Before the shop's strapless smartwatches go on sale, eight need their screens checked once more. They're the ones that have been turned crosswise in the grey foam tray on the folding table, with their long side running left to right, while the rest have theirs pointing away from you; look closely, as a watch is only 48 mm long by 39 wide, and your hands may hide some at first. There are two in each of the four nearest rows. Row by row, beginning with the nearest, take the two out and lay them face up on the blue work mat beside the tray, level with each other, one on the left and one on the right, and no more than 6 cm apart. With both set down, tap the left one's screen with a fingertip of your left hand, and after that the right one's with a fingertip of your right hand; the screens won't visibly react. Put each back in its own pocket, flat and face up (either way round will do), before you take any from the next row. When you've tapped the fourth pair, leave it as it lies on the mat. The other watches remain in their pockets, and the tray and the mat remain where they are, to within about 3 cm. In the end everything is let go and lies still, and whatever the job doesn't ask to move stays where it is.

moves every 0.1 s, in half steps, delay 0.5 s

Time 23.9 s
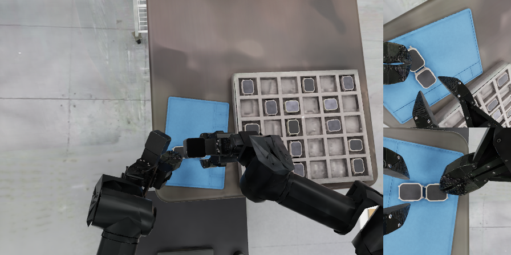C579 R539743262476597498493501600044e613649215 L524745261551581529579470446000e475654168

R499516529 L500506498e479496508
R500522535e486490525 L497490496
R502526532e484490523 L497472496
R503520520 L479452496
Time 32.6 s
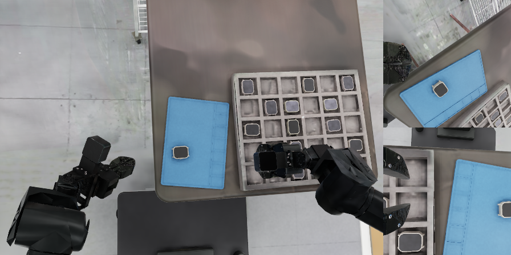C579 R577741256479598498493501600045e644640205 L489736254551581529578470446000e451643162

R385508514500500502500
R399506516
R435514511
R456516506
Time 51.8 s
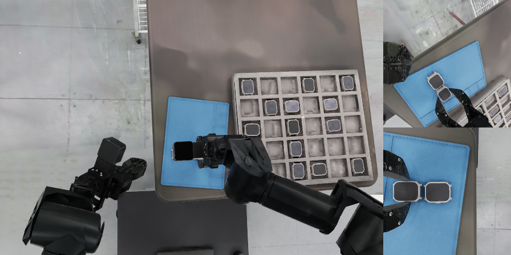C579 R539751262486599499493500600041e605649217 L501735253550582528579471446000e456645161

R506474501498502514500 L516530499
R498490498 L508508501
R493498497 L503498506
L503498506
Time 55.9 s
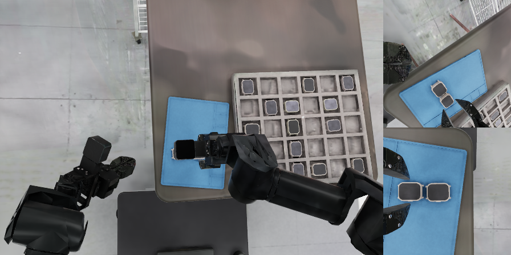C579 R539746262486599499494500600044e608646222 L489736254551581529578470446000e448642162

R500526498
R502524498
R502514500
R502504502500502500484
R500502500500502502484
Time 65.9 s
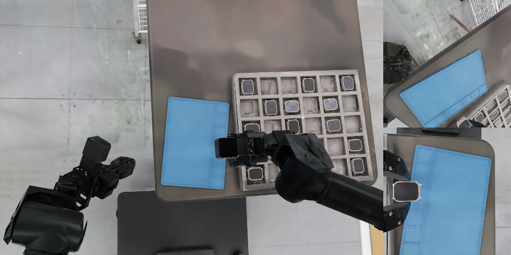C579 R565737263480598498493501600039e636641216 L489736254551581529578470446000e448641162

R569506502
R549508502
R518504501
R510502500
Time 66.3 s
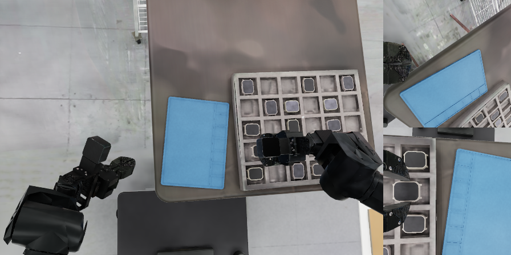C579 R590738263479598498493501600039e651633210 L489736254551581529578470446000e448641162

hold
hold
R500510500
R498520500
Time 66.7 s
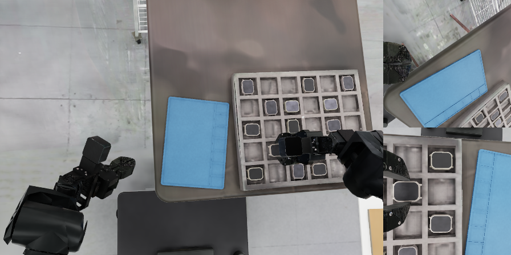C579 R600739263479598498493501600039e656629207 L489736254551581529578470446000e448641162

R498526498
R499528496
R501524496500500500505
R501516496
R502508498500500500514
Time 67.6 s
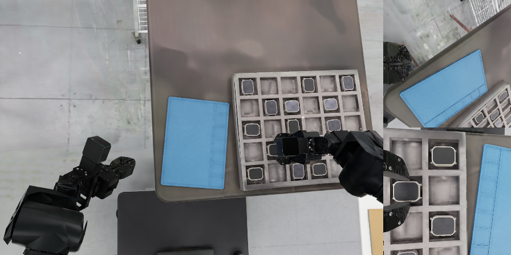C579 R600745264479598499493500600039e654632207 L489736254551581529578470446000e448641162

R479458518500500500494
R457470542
R441486559
R437498560
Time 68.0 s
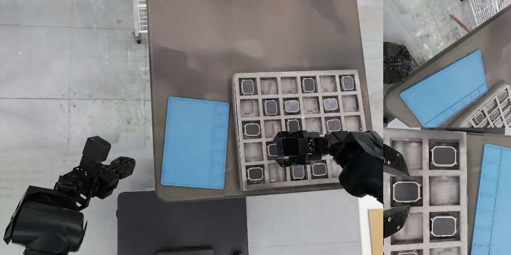C579 R600743263479598499493500600050e654632208 L489736254551581529578470446000e448641162

R443502559
R459512544
R475520529
R492522512
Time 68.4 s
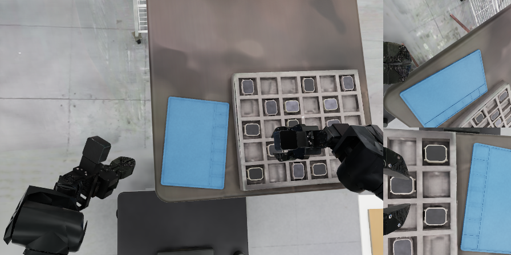C579 R592738270479598498493500600045e651632212 L489736254551581529578470446000e448641162

R495518507
R501510504
R500504502
hold
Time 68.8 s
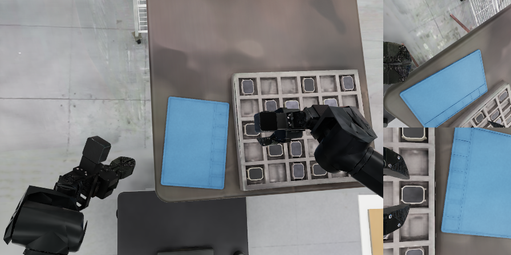C579 R582740279479598498493500600045e641636219 L489736254551581529578470446000e448641162

hold
hold
R498512500
R500526498
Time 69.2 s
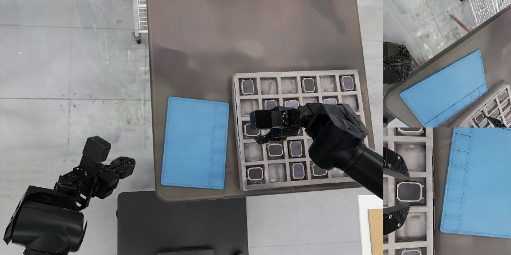C579 R582742280479598498493500600045e639637220 L489736254551581529578470446000e448641162

R503524495
R503518493
R501508496498500500484
R499504496498500500484
R499488496500502500488
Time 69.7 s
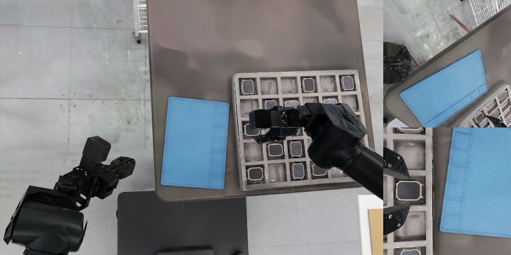C579 R581744281479598499493499600045e638637220 L489736254551581529578470446000e448641162

R500470498500500500490
R491460495500500500490
R486456498500500500490
R456470489
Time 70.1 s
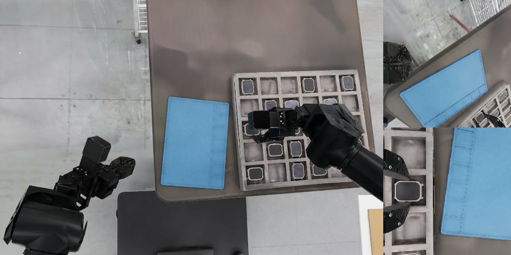C579 R582746280479598498493500600039e637638220 L489736254551581529578470446000e448641162

R438484484
R403492466
R388496461
R379498456
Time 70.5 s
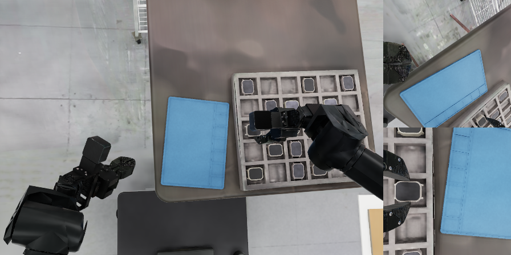C579 R580739279479598498493501600039e638637220 L489736254551581529578470446000e448641162

R385500457
R385502459
R387506457
R402508462
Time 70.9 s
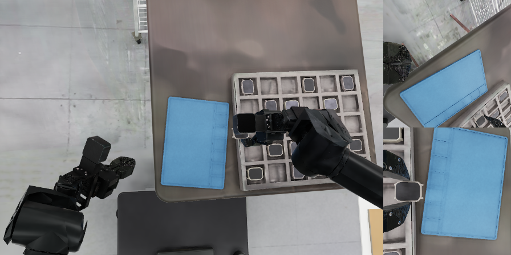C579 R563737275480598499494500600039e631640222 L489736254551581529578470446000e448641162

R415510466
R446522479
R465532484
R492524491
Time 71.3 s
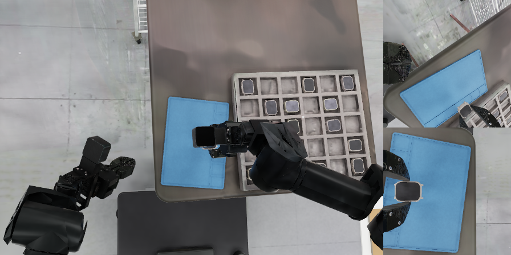C579 R539737267479598499493500600039e615645222 L489736254551581529578470446000e448641162

R499508492
hold
hold
R502520500
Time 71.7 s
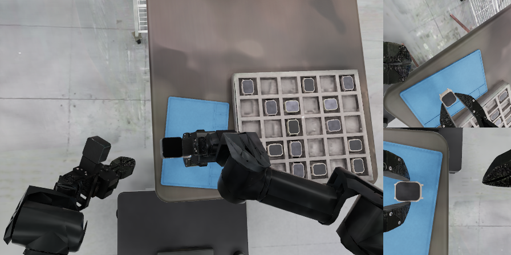C579 R525740263479598499493500600039e602646222 L489736254551581529578470446000e448641162

R502538500
R504538497
R504532497
R502522500500502500505
R502514498
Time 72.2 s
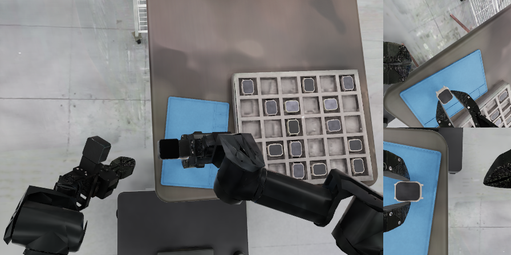C579 R525743262479598499493500600039e600647221 L489736254551581529578470446000e448641162

R498506498500500500514
R498502498500500500505e500494512
R498486500e509492517
R505472505
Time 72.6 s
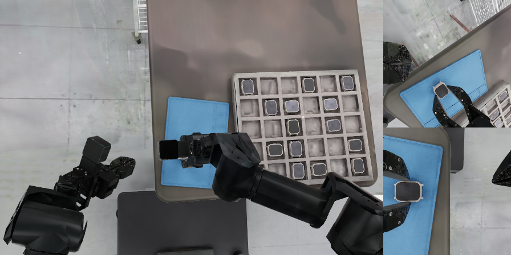C579 R526749262479598499493500600039e598647220 L489736254551581529578470446000e448641162

R515456505
R529446505
R562450518
R582460518
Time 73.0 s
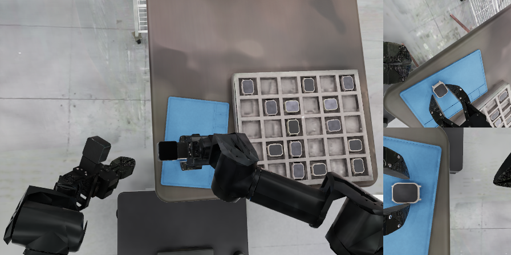C579 R525749261480598498494500600045e599647221 L489736254551581529578470446000e448641162

R614478525502500498500
R623486527
R631492528500500498500
R632492526
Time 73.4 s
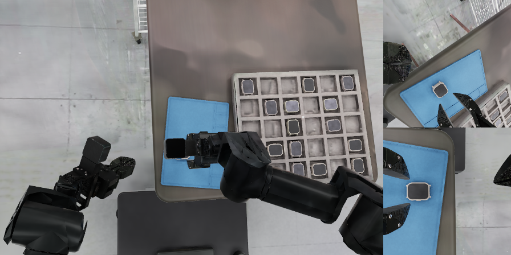C579 R532740262479598498493501600044e609645222 L489736254551581529578470446000e448641162

R630494526
R632496526502500498500
R634498523
R634498523500502498500
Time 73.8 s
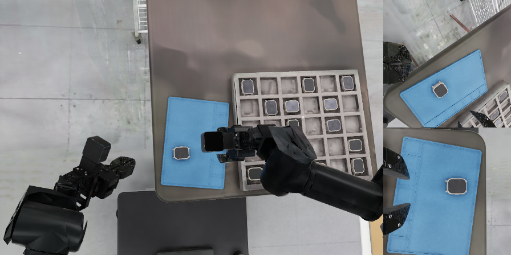C579 R558738268481598498493500600044e629641222 L489736254551581529578470446000e448641162

R639500527
R637500527499502496500
R641502526
R639502529501502496500
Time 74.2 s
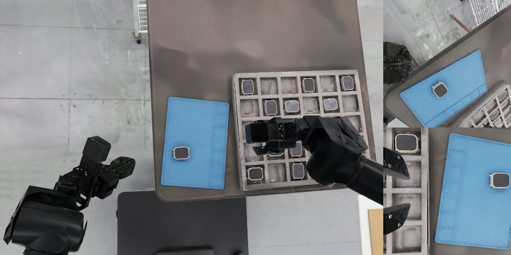C579 R585737272482598499492500600044e646633218 L489736254551581529578470446000e448641162

R643502530
R641502528
R631502528501502496500e501498504
R616502524e490504510
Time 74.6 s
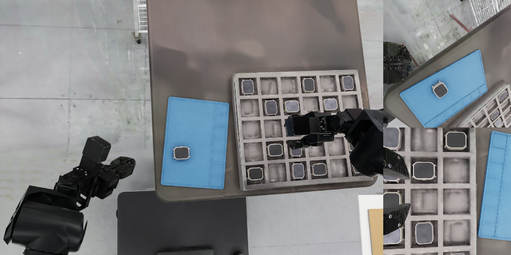C579 R612737277483599498492501600044e656626215 L489736254551581529578470446000e448641162

R575510513
R552516509
R524516508
R515516504
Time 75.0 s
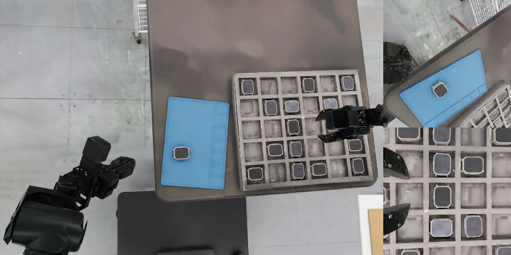C579 R640738283485599499492500600044e658622215 L489736254551581529578470446000e448641162

R508510501
R502504502
hold
hold
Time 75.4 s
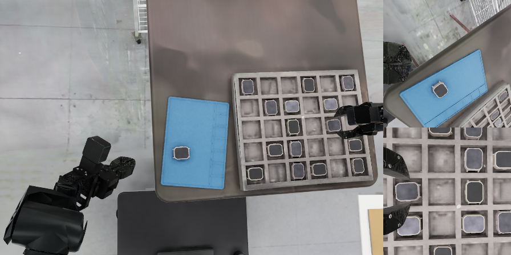C579 R651741285485599499493500600044e656623217 L489736254551581529578470446000e448641162

hold
hold
R500512498500496498500
R501524496500494498500
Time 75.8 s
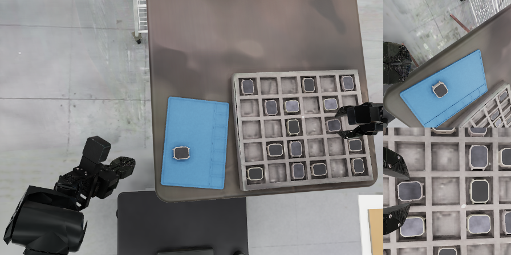C579 R652742285486599499493500600044e654625219 L489736254551581529578470446000e448641162

R501520496
R506512499
R502506502500500500484
R500502500500500500484
R502484500500500500488
R502468500500500500490
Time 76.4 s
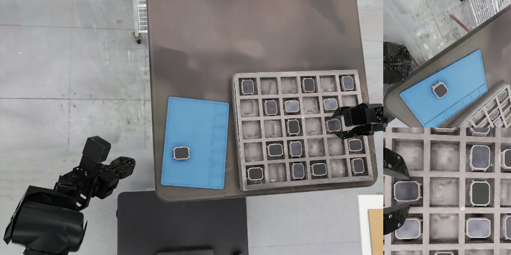C579 R652745284486599498490500600044e652626220 L489736254551581529578470446000e448641162

R491462497500500500490
R479462498500500500490
R450476492
R427488486
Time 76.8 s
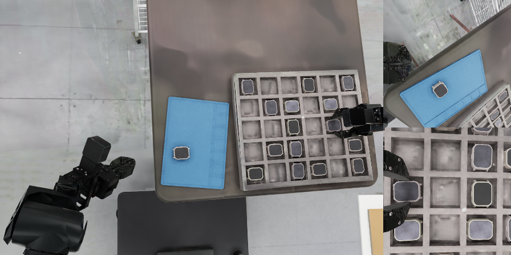C579 R652745285487599498490500600039e652626220 L489736254551581529578470446000e448641162

R392496476
R377494473
R367494472
R365496471
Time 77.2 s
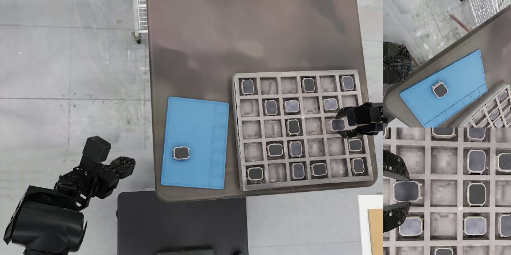C579 R649738284488599499492500600039e657623216 L489736254551581529578470446000e448641162

R365498469499500504490e470540493
R367498468e461546497
R369498472
R370496474
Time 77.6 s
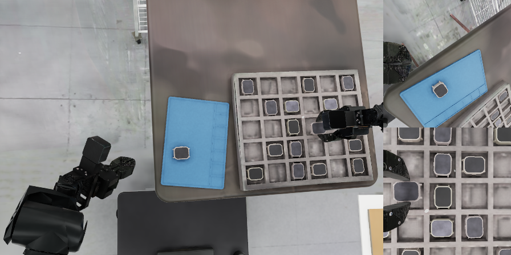C579 R627737280488599499492500600039e658625213 L489736254551581529578470446000e448641162

R371500470
R371500472
R373500471
R376500473500500500490
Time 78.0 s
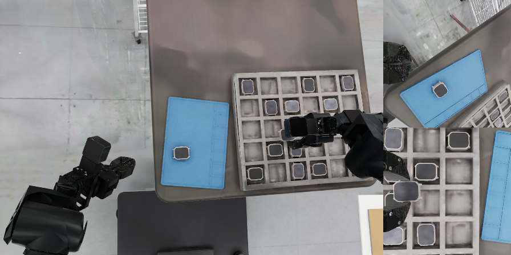C579 R600737275487599499492500600039e650632213 L489736254551581529578470446000e448641162

R376502473
R376504473
R394506476
R407506480500502500490
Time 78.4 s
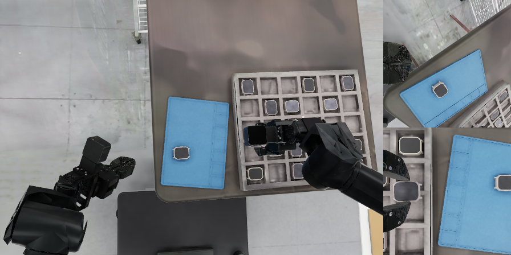C579 R574737269486599499492500600039e636640216 L489736254551581529578470446000e448641162

R441518488
R462530490
R490524492
R499510492
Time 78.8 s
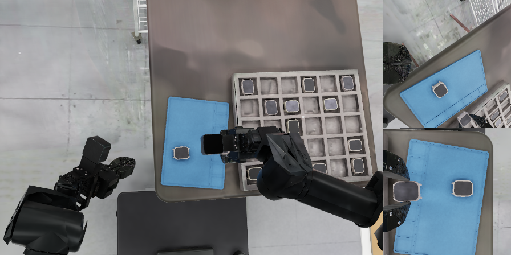C579 R548738264486599499492500600039e619646219 L489736254551581529578470446000e448641162

R500502498
hold
hold
hold
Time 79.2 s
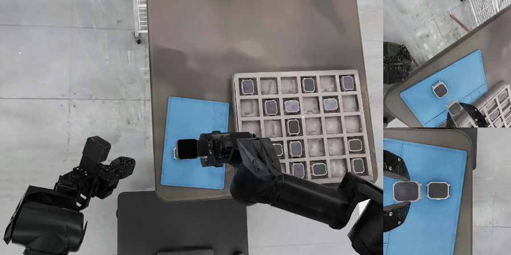C579 R539742262486599499493500600039e609648219 L489736254551581529578470446000e448641162

hold
R502518498
R502538498
R503540495 L512496500
R504532497 L524492500
R502520502498500500505 L553492499
R502514500 L574494495
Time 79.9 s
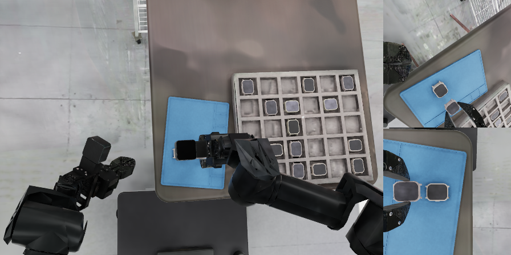C579 R539743262486599500493499600039e608648219 L489736254551581529578470446000e448641162

R500506502500500500514 L597496495
R498502502502500500505 L608496500
R500488502 L603496498
R502474500e513492516 L589498499
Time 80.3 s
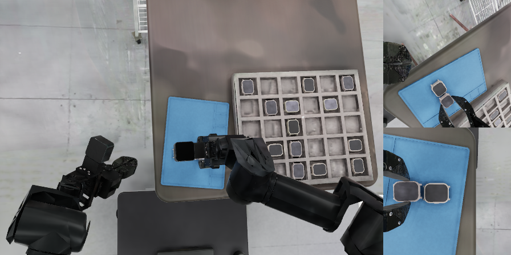C579 R539750261486599499493500600039e606649217 L493735254550582529579471446000e451643162

R500464500498500513500e544492509 L561520502
R501456508500500522500 L543538503
R505472507500502514500 L518530501
R498490500 L508508501
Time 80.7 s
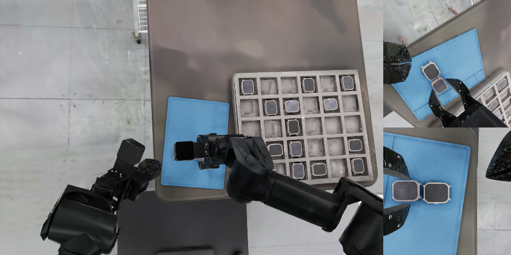C579 R539750261486599499493500600045e608649217 L512735253550582528579470446000e458647162

R495498497 L501498504
L501498504
L501498504
hold
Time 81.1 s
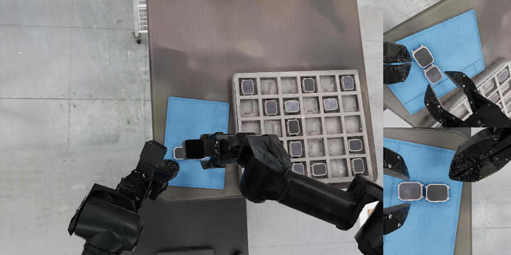C579 R540743262477597498494500600044e614648218 L521740252551581528578470446000e463649163

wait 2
L510510523
L517520542
L522524545
L519526539
L512520520
L505512505
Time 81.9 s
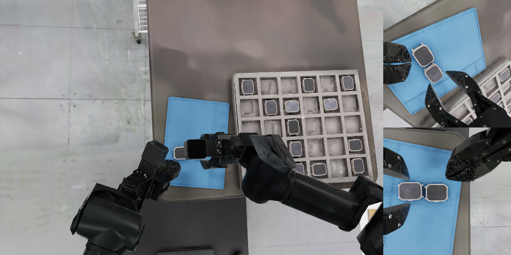C579 R539743262477597498494500600044e615648217 L521741254551581529579470446000e465650165

L502510498
L503512495e489498508
R500508514 L504506497e487496508
R501516526 L499506494
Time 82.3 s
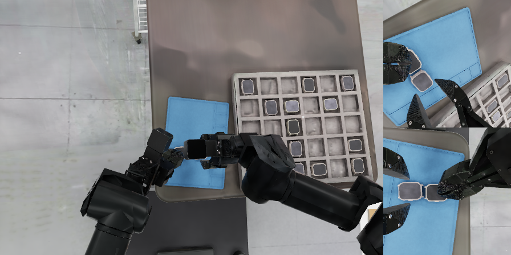C579 R539743262477597498494500600044e615648217 L524746262551581529579470446000e468653172

R504522534 L499488492
R503526530 L499472492
R503520516 L476454492
R503512508e498494513 L454448490
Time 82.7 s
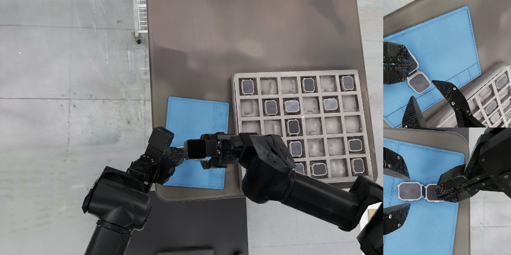C579 R539743262476597498493501600044e614648218 L525747262551581529578470446000e468653173

R503510504e500494512 L422458485
R505510505 L405468478
R507508503 L392488474
R507506503 L392500474
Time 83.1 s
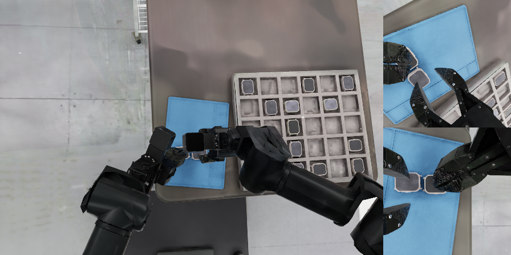C579 R539748266476597498493500600044e611647220 L524741261551581529578470445000e464651172

R506488501 L404508474
R506472501 L415512476
R505468491501498494500 L442512482
R501472484502498489500 L461514484
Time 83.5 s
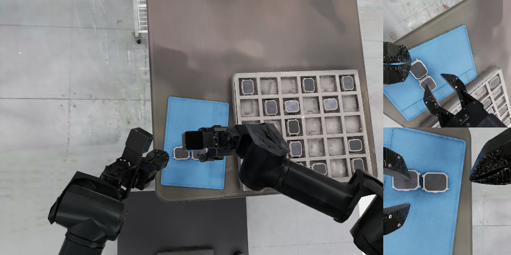C579 R538749267476597498493501600045e611646221 L507734259551581529578470445000e455646167

R500490476502496487500 L482510489
R498506476502496486500 L493506493
R499514484501498492500 L497502496
R501516492 L497502496
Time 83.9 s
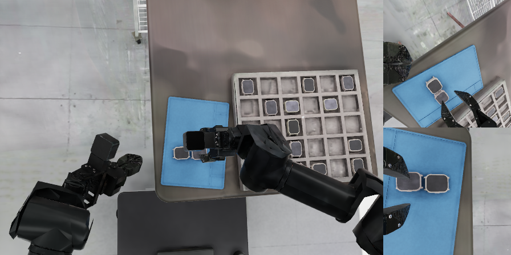C579 R540745266478598498494501600044e611646221 L491735256551581529578471445000e447641164

R508512499 L497502496
R504504499 L497502496
hold
hold
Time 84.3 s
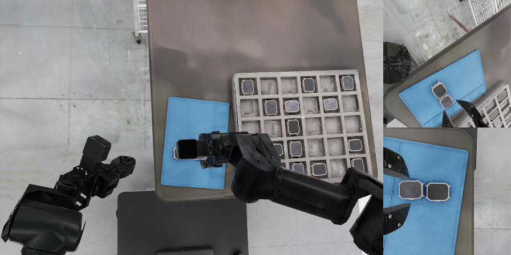C579 R539745262486599499492500600044e610646222 L489736255551581529578470446000e446640163

hold
R502514502
R502526502
R502522498
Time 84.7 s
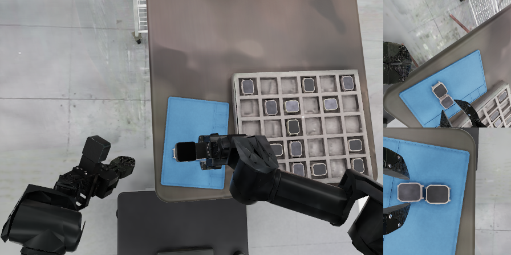C579 R540746261486599499492500600044e609647221 L488736255551581529578470446000e446640163

R500514500
R498506500500500500484
R500502498500500500484
R500484498500500500488
R500468500500500500490
R507452505500500500490
